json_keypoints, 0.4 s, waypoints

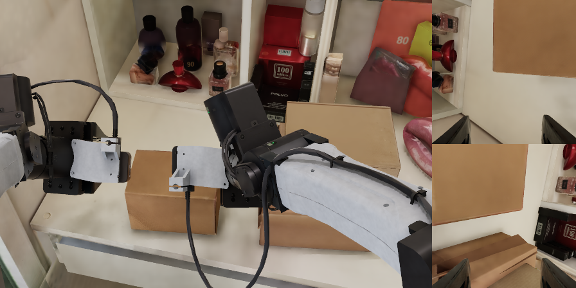R 399 22 135, 65 17 -74, 74 7 67, 55. L 405 234 130, 64 -38 -67, -73 -4 -68, 54. Camera -118 -5 734, 68 8 -73, 11 -99 -1
{"right": {"points": [320.9, 2.6, 224.1, 371.2, 19.6, 110.2, 426.6, 25.1, 160.0]}, "left": {"points": [327.6, 279.2, 210.3, 377.5, 232.3, 105.1, 431.9, 235.4, 155.6]}}

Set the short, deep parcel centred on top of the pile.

{"right": {"points": [325.3, 6.4, 218.6, 380.2, 24.6, 107.3, 432.8, 28.1, 157.7]}, "left": {"points": [326.1, 279.0, 210.1, 378.4, 234.5, 105.0, 431.3, 237.1, 156.0]}}
